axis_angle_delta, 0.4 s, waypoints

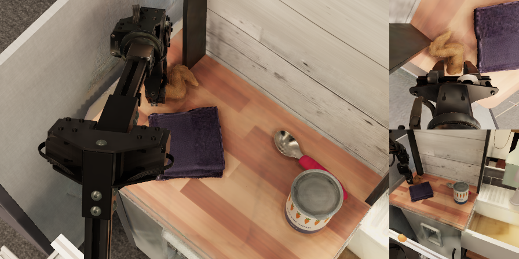R 338 264 22, 0 0 -100, -74 -67 0, 33. Camera 60 -77 808, 30 29 -91, 69 -72 0

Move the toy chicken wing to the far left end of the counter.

position: -0.3 -0.2 2.6; rotation: -0.60 0.80 0.01 0.2; gripper: 3.4
